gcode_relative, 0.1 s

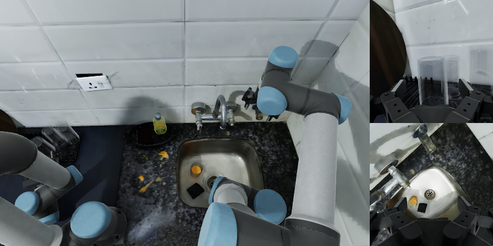R 332 -316 312, 1 -2 -100, -66 -75 1, 85. L 301 622 93, 94 33 3, 33 -94 -5, 85. Camera -137 -1 1042, 52 -3 -86, -6 -100 0

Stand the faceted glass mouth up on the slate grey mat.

T2 G91 G1 X1.3 Y1.7 Z-4.3 A-0.7 B0.0 C-0.6 S85.0
